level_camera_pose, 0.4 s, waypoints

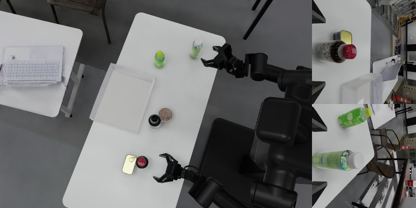R 269 1387 626, -64 47 60, 69 2 73, 89. L -5 1415 41, -85 47 25, 28 0 96, 99. Camera 1540, 0 97 24, 100 0 0
R567847406436547560569502573089 L499854260415547525528500596099

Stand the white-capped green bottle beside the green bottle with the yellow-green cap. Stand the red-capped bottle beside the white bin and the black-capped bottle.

R567848410440550562572500570088 L498854260417550525528500596098
